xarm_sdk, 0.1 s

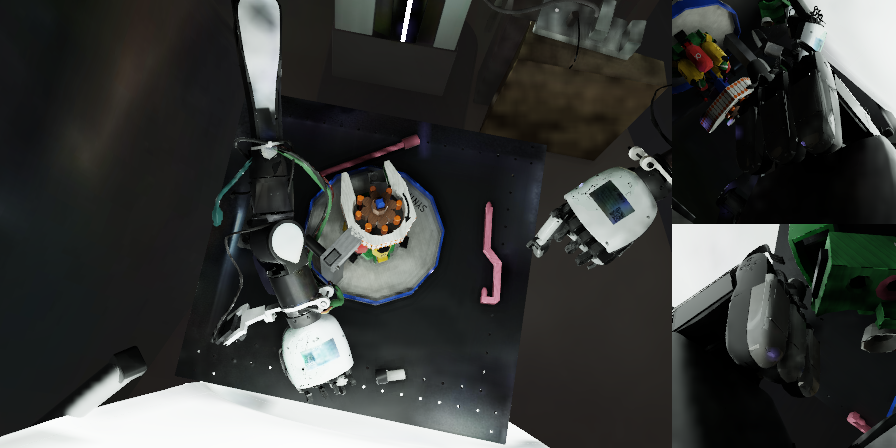R 639 -22 32, -13 19 -97, -86 -51 2, 89, tips 13 131 73, 16 15 81, 16 74 8, 35 72 0, 52 73 -14. L 425 284 203, -14 -43 -89, 77 -61 18, 90, tips 30 -127 71, 26 -12 75, 20 -72 11, 36 -69 -3, 50 -67 -14. Camera 735 22 1182, -25 -5 -97, -22 98 0
right.set_servo_cartesian([639.1, -21.7, 32.0, 179.0, 13.0, -59.8])
right.set_gripper_position(793)
right.move_thumb(12.6, 131.0, 73.2)
right.move_index(16.3, 15.1, 81.3)
right.move_middle(15.9, 74.3, 8.5)
right.move_ring(35.2, 72.4, -0.4)
right.move_little(51.5, 73.1, -14.1)
left.set_servo_cartesian([424.7, 283.6, 202.6, 168.8, 24.8, 46.8])
left.set_gripper_position(801)
left.move_thumb(30.1, -127.4, 70.7)
left.move_index(26.3, -12.1, 74.5)
left.move_middle(20.5, -71.8, 11.4)
left.move_ring(35.6, -69.5, -3.0)
left.move_little(50.0, -67.5, -14.5)

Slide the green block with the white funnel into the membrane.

right.set_servo_cartesian([636.5, -50.0, 34.4, 179.8, 12.0, -57.0])
right.set_gripper_position(844)
right.move_thumb(12.7, 130.8, 73.2)
right.move_index(16.3, 15.3, 81.3)
left.set_servo_cartesian([424.8, 283.6, 202.6, 168.9, 24.8, 46.9])
left.set_gripper_position(849)
left.move_thumb(30.2, -126.9, 70.8)
left.move_index(26.5, -12.7, 74.5)
